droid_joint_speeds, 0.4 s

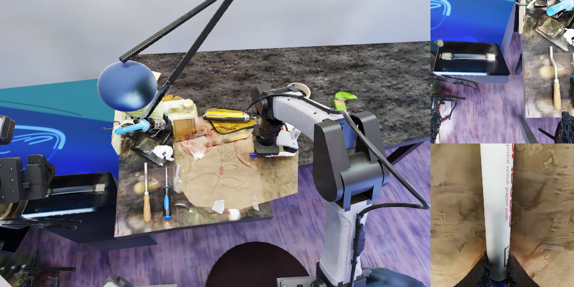R joints 13 123 91 -59 -1 104, 391 -135 25, -1 2 -100, -100 4 1, 14. L joints 48 69 90 -83 23 39, 209 364 313, 58 6 -82, 5 -100 -4, 94. Camera -1 32 709, 54 -3 -84, -5 -100 0

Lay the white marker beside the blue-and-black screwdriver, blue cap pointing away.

[0.01, 0.00, -0.02, 0.02, 0.00, 0.01, 0.92, 0.00, 0.00, 0.00, 0.00, 0.00, 0.00, 0.00]
